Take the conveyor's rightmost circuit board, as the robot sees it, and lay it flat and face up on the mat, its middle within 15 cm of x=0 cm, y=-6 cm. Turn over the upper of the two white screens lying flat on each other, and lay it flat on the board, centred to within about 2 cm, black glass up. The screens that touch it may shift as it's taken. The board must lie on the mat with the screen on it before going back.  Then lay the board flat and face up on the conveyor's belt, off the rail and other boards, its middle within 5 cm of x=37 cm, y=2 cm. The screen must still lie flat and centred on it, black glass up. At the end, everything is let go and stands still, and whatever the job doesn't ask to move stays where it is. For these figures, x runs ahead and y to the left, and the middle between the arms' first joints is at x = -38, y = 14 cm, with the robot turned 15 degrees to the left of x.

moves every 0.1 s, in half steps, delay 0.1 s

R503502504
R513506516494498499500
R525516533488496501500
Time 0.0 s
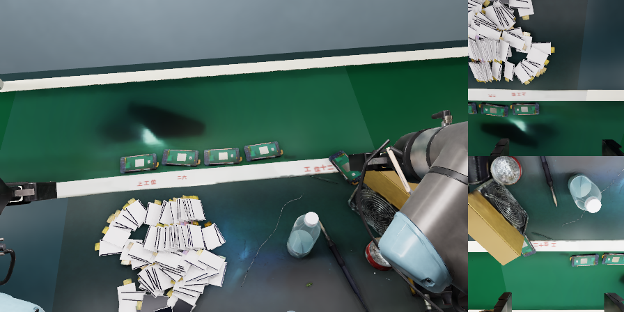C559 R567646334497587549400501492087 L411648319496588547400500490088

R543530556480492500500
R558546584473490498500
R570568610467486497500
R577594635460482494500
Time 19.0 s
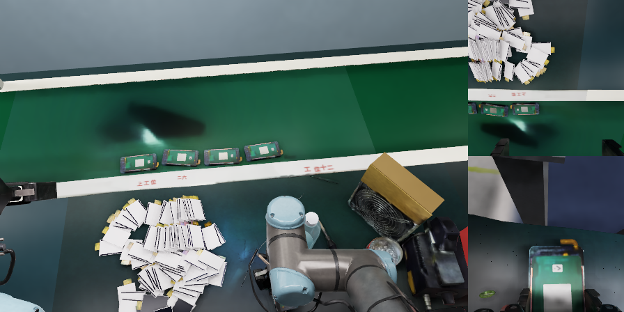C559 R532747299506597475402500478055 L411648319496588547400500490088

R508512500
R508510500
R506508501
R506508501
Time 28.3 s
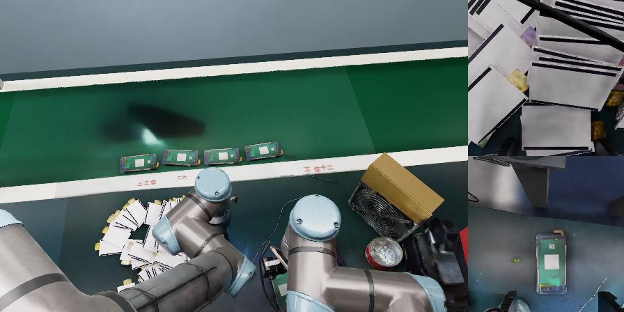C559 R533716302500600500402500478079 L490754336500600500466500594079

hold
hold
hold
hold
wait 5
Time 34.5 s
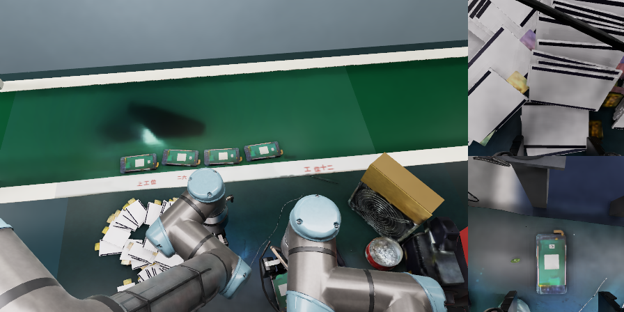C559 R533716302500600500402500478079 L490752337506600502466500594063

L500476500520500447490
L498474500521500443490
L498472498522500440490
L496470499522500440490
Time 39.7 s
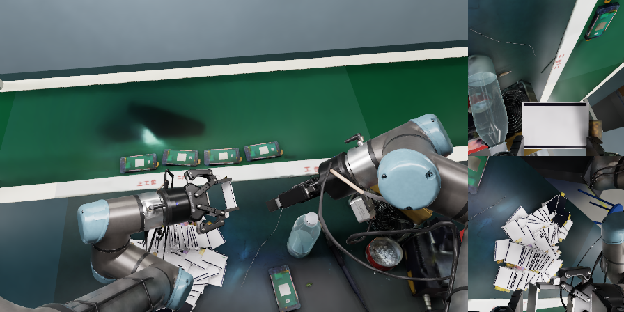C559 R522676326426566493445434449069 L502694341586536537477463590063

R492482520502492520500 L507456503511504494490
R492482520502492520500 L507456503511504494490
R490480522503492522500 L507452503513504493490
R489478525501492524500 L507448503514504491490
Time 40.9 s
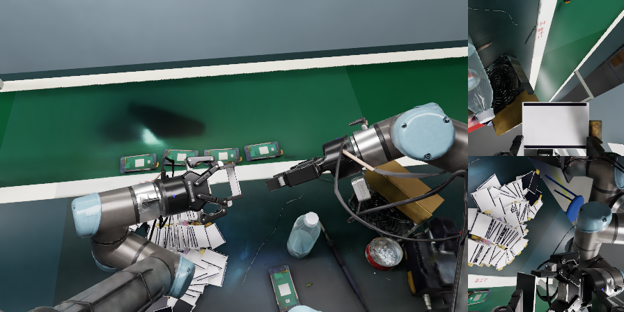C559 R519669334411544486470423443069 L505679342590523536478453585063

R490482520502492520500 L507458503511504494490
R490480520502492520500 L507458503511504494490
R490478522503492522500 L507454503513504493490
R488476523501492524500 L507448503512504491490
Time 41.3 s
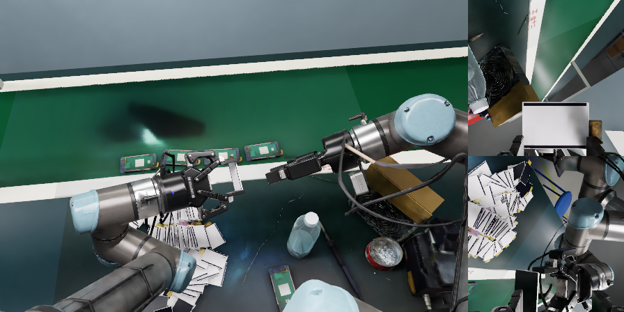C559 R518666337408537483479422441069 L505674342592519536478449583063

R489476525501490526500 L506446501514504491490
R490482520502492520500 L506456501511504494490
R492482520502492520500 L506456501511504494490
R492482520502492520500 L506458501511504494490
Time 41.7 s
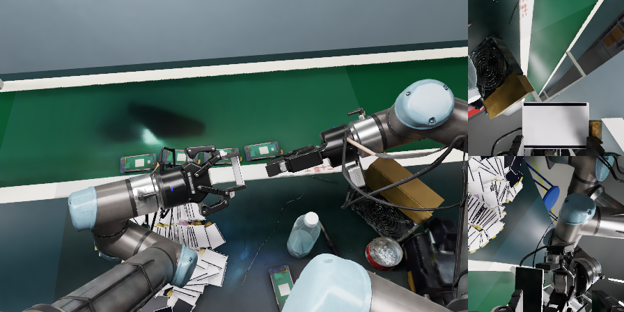C559 R516664339406528480489421440069 L506668342593514535478446581063

R490480520502492520500 L506456501511504494490
R490480520500492520500 L506456501513504493490
R490482520500492520500 L506458501511504494490
R492484518500494518500 L504460501511504494490
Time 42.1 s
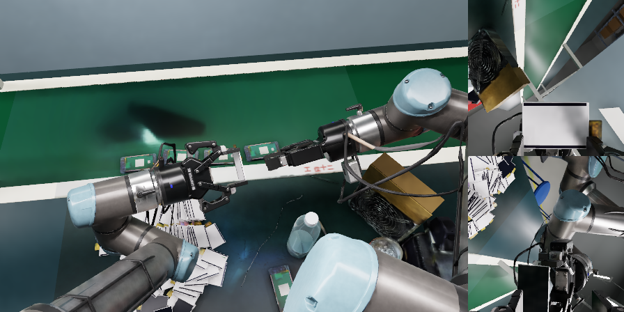C559 R516661342405520477498421439069 L507664342593511534478443579063

R493486516501494516500 L504466501509504494490
R493486516501494514500 L504468501507504494490
R495488513501496512500 L504472501507502494490
R495488513501496512500 L504474501507502494490
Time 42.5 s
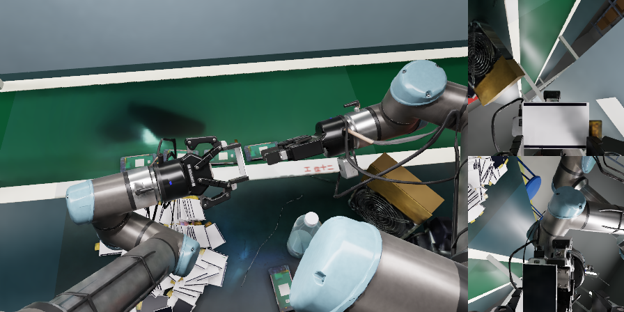C559 R515660344404514475505421439069 L507660342594507533478440577063

R494490511501496512500 L502476502505502497490
R494490511500496510500 L502478502505502497490
R496492509500496510500 L502480502505502497490
R496492509500496508500 L502482502505502497490
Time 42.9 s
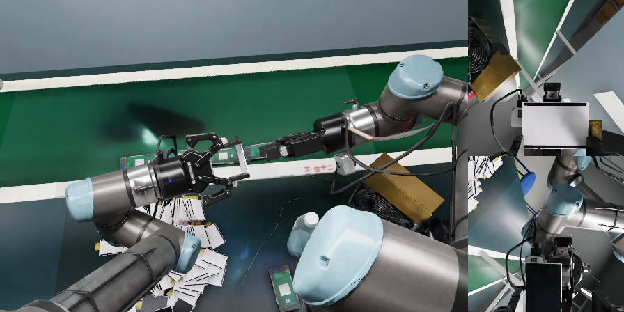C559 R514658345404509473510421439069 L508657343595505532477439576063

R495494507502496508500 L502482502
R497494507502498508500 L502484502
R497494507501498506500 L502486502
R497494505499498506500 L502486500504502497490
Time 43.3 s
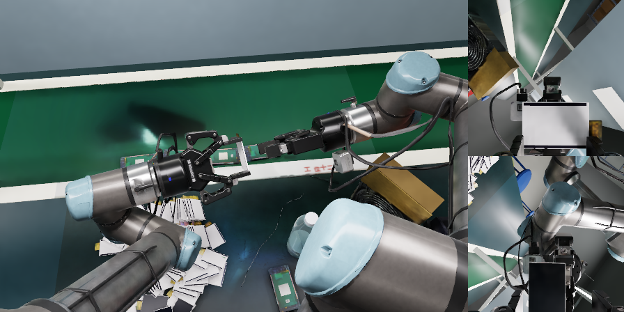C559 R514657346404506472513422439069 L508655343595503532477438575063

R497496505 L502488500
R497496505 L502488500
R497498505501498504500 L502490500
R497498505 L502490502
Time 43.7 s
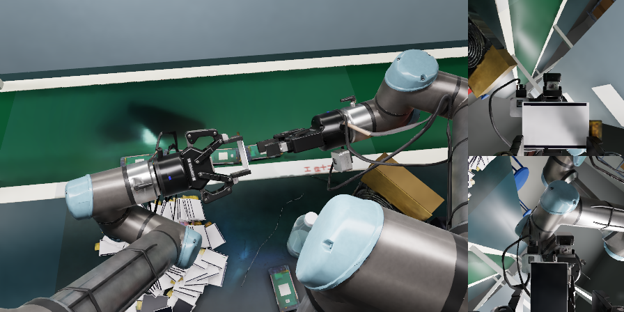C559 R514657347404504471515422439069 L508654343595502531477437574063

R497496505501498504500 L502490502
R497496505 L502490500504500497490
R497496505499498506500 L502488500
R497496505 L502488500
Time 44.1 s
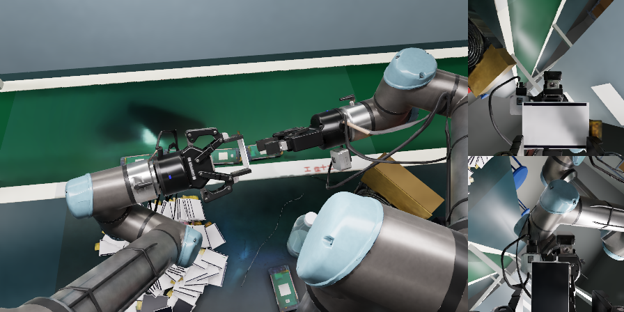C559 R513656347404503471516423439069 L508653343595502531477437574063

R497496505499498506500 L502488500
R499496504 L502490502504502499490
R498498502 L502492502
L502492500
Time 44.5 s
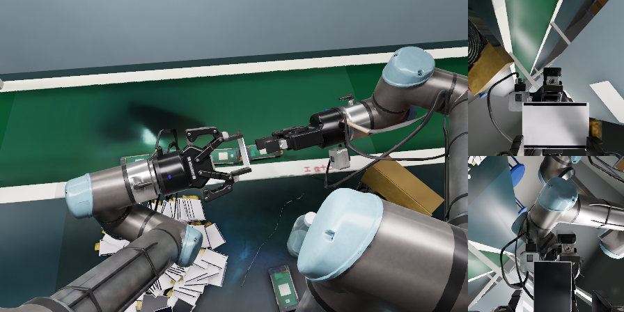C559 R513656348405501470518423439069 L509652343595501531477436573063

L500494500
hold
hold
hold
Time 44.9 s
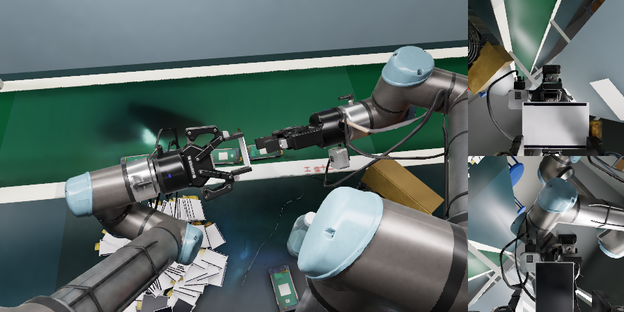C559 R513656348405500470519423439069 L509652343595500530477435573063

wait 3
R483500495
R450500486
R433500481
R439498482
R456498487
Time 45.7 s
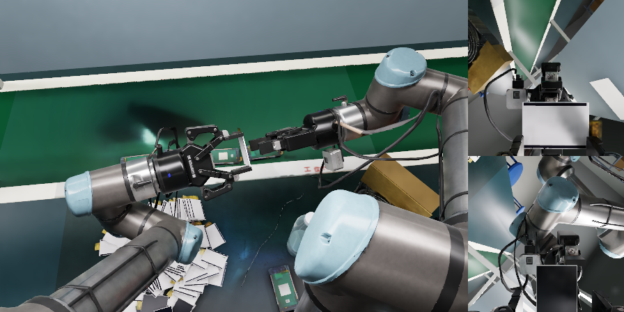C559 R509656347405500470519423439069 L509651343595500530477435573063

R476498493
R487500497
R493500497
hold
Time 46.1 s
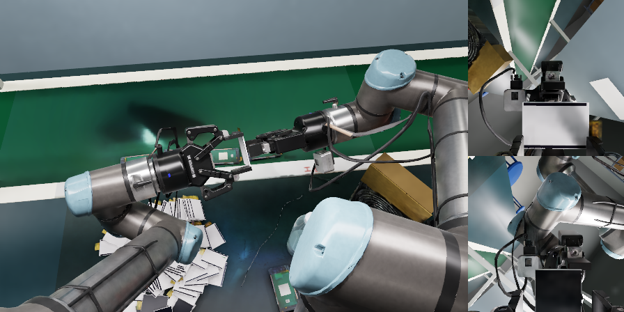C559 R505656346405500470519423439069 L509651343595500530477435573063

hold
hold
R502500502500500500483
R502500502500500500483
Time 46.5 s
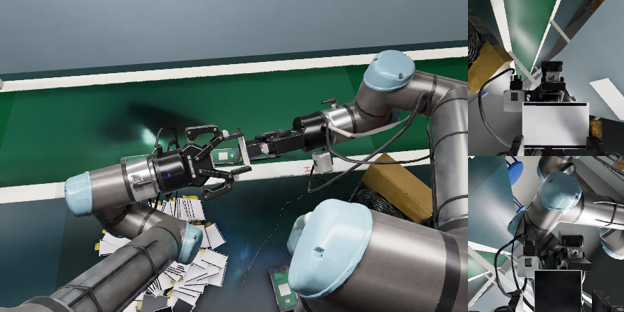C559 R504656345405500470519423439069 L509651343595500530477435573063

R502500502500500500477
R502500502500500500477
R502500502500500500478
R502500502500500500490
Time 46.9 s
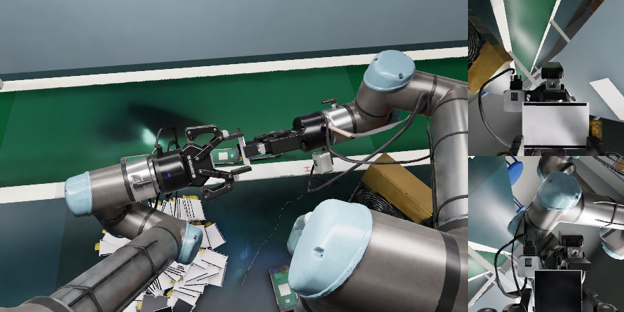C559 R504656345405500470519423439051 L509651343595500530477435573063

R502500500500498500480
R500500500500498500483
R500500500500500500485
R500500500500500500485
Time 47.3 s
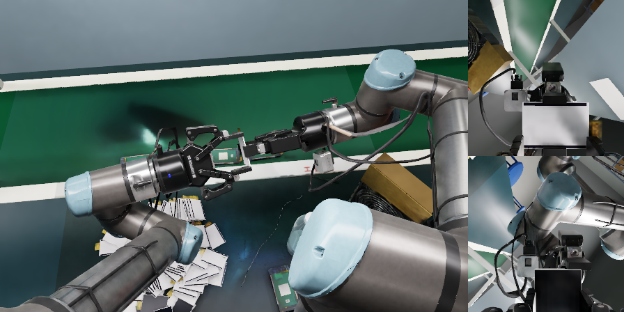C559 R505656345405500470519423439044 L509651343595500530477435573063

R500500500500500500486
hold
L500502502500500500525
L500502502500500500525
L500502502500500500525
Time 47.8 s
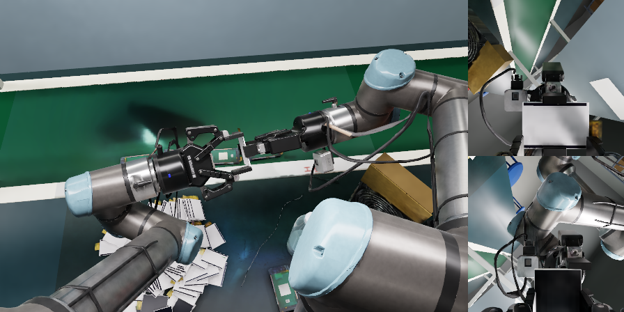C559 R505656345405500469519423439044 L509651343595500530477435573063

L500502500500500500525
R507494503 L493494497498500500523
R513488505 L485488495500500500507
R526476509 L472476492
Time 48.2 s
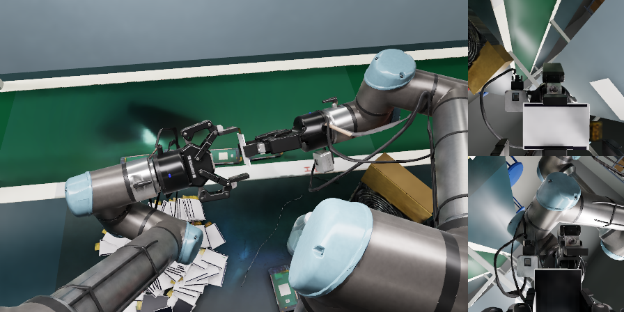C559 R505655346405500469519423439044 L509652343595500530477435573088

R539466512 L458464486
R542466514 L458464486
R539466512 L460466486
R528476508 L471474488
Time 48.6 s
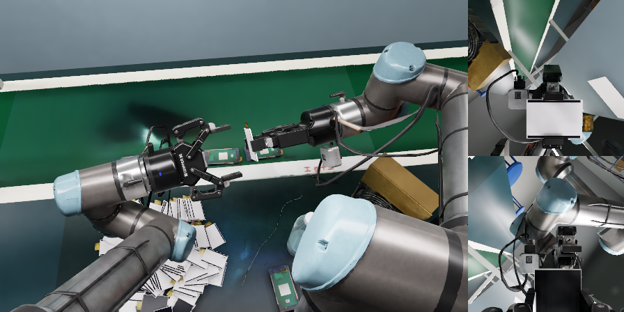C559 R509652347405500470519423439044 L505648342595500530477435573088

R519484504 L480484492
R511492502 L489490494
R504496501 L493496497
L498498498
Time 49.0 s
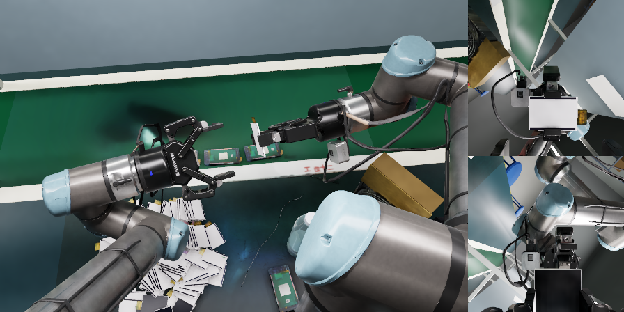C559 R511650348405500470519423439044 L502646341595500530477435573088

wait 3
L489488496
L478478492
L458456486
L441436480
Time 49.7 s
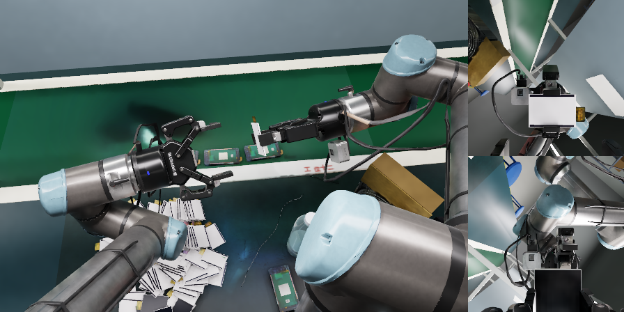C559 R512650348405500469519423439044 L500645340595500530477435573088

L439432480
L441434482
L456452487
L472468492
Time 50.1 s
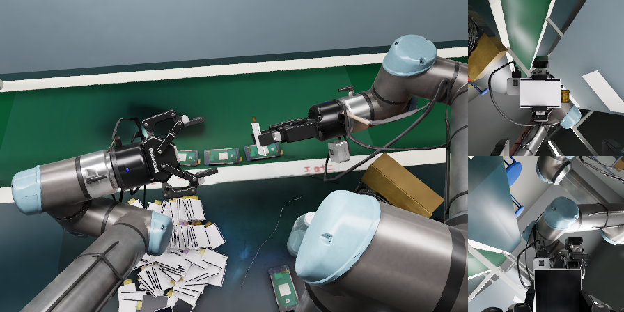C559 R512650348405500469519423439044 L493637338595500530477436573088

L485482495
L493490497
L498494500
hold
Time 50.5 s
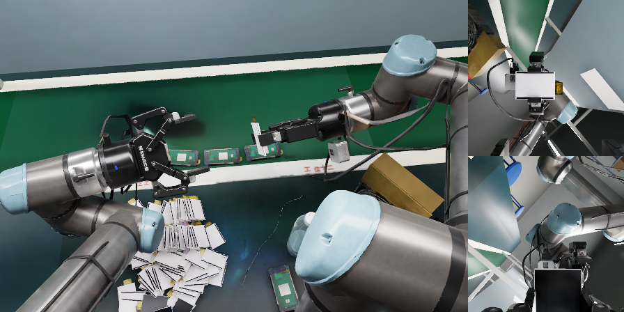C559 R512650348405500469519423439044 L491635337595500530477436573088

hold
hold
hold
R499502496
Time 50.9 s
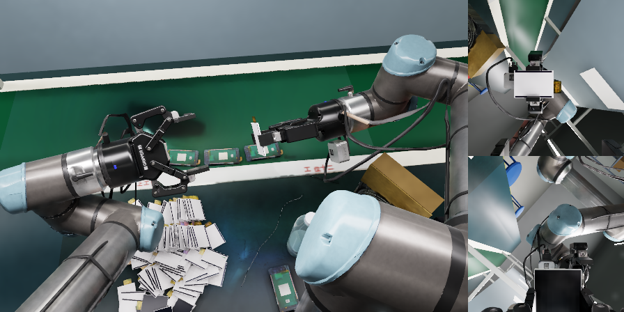C559 R512650348405500469519423439044 L491634337595500530477435573088

R498506488499496496490
R492514473496492493490
R488524453495488487490
R484534434494484479490
R480546416492480473490
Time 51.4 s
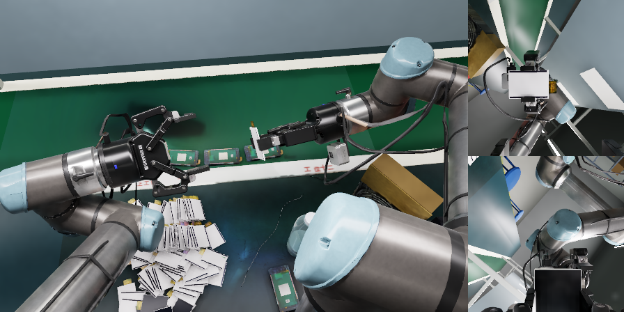C559 R511651345406502467519422440044 L491634337595500530477435573088

R479560402491476465490
R481574390491474457490
R483588381489472449490
R488602374489474439490
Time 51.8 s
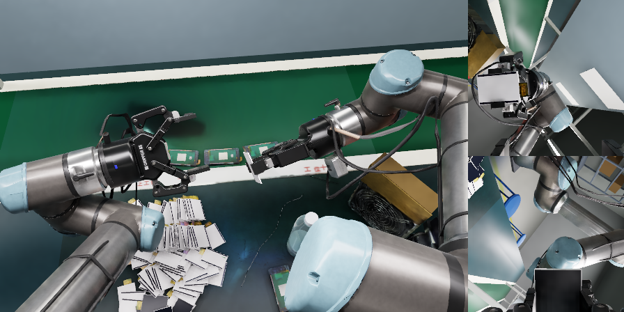C559 R508658334410513458514418445044 L491634337595500530477435573088

R496614372490476433490
R504626372492480424490
R511634379495486417490
R521642387498492413490
